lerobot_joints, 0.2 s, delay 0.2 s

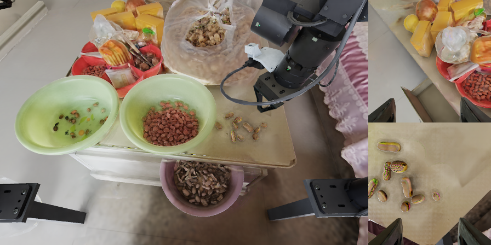R joints 46 88 65 -64 4 15, 197 -231 100, 8 -1 -100, 51 -86 5, 49. L joints 7 76 67 -31 31 43, 381 378 252, 71 -43 -56, -65 -71 -27, 58. Camera -68 -20 437, 53 -2 -85, -2 -100 1
{"right_j1.pos": 45.9, "right_j2.pos": 87.8, "right_j3.pos": 65.1, "right_j4.pos": -64.2, "right_j5.pos": 3.6, "right_j6.pos": 14.9, "right_grip.pos": 50, "left_j1.pos": 6.6, "left_j2.pos": 76.2, "left_j3.pos": 66.8, "left_j4.pos": -31.1, "left_j5.pos": 30.8, "left_j6.pos": 42.8, "left_grip.pos": 59}

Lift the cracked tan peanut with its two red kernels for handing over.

{"right_j1.pos": 48.5, "right_j2.pos": 97.0, "right_j3.pos": 61.9, "right_j4.pos": -55.9, "right_j5.pos": 0.1, "right_j6.pos": 11.3, "right_grip.pos": 39, "left_j1.pos": 4.6, "left_j2.pos": 74.0, "left_j3.pos": 58.0, "left_j4.pos": -15.2, "left_j5.pos": 39.5, "left_j6.pos": 51.5, "left_grip.pos": 58}
